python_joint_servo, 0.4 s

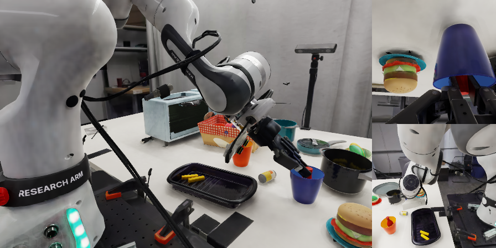R joints 49 56 -66 -134 -76 184 154, 495 -229 83, 24 -70 -68, 95 32 1, 19. Camera -70 -396 360, 66 70 -27, 71 -70 -4
arm.servo_j([0.860, 0.974, -1.149, -2.334, -1.328, 3.206, 2.694])
arm.gripper.move(0.019)

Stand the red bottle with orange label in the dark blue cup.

arm.servo_j([0.859, 1.001, -1.140, -2.328, -1.285, 3.207, 2.660])
arm.gripper.move(0.032)
